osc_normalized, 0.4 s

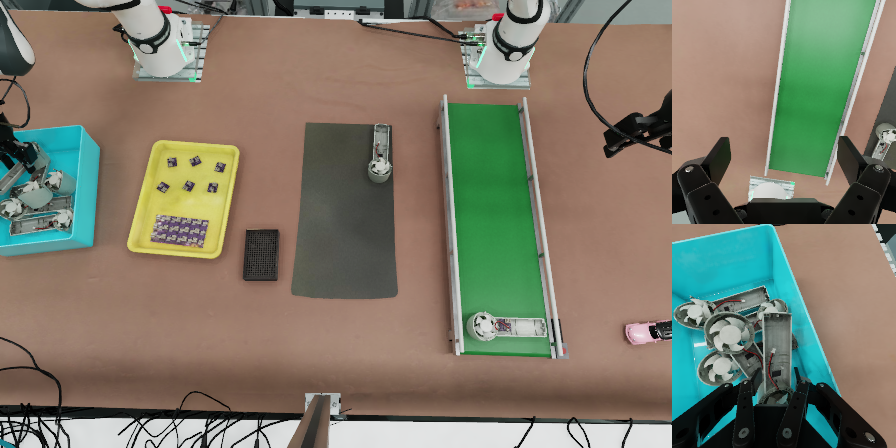R 408 -828 65, 32 -9 -94, -17 -99 3, 55. L 551 508 466, -4 5 -100, 12 -99 -6, 89. Camera 885 23 1039, -32 0 -95, -2 100 1

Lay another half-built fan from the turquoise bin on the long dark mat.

[0.002, -0.001, -0.003, 0.003, 0.000, 0.002, 0.75, 0.000, 0.000, 0.000, 0.000, 0.000, 0.000, -1.00]
